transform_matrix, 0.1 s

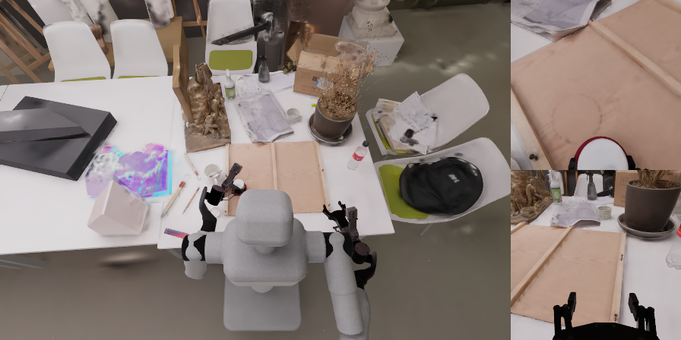R 249 -336 162, 93 23 -29, 23 -97 -3, 71. L 417 127 39, 53 -36 -77, -57 -82 -1, 70. Camera -181 23 1357, 47 0 -88, -1 -100 -1
right matrix: 0.293 0.229 0.928 0.249 0.038 -0.973 0.227 -0.336 0.955 -0.031 -0.294 0.162; gripper: 0.071
left matrix: 0.626 -0.572 0.530 0.417 -0.441 -0.820 -0.364 0.127 0.643 -0.006 -0.766 0.039; gripper: 0.070

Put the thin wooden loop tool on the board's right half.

left matrix: 0.625 -0.574 0.529 0.414 -0.443 -0.819 -0.365 0.128 0.643 -0.006 -0.766 0.051; gripper: 0.071
